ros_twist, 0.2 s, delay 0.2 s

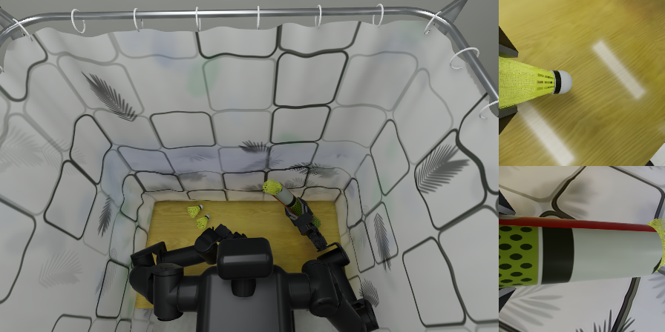R 419 -224 216, 88 48 6, 39 -78 49, 66. L 239 3 115, -1 -35 -94, -77 60 -22, 49. Camera -120 -19 1436, 52 0 -85, -2 -100 -1

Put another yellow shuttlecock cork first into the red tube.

right_twist: {linear: {x: 0.000, y: 0.000, z: 0.000}, angular: {x: 0.00, y: 0.00, z: 0.00}}
right_gripper: {position: 0.024}
left_twist: {linear: {x: 0.097, y: -0.008, z: 0.193}, angular: {x: -0.13, y: -0.54, z: -0.36}}
left_gripper: {position: 0.027}
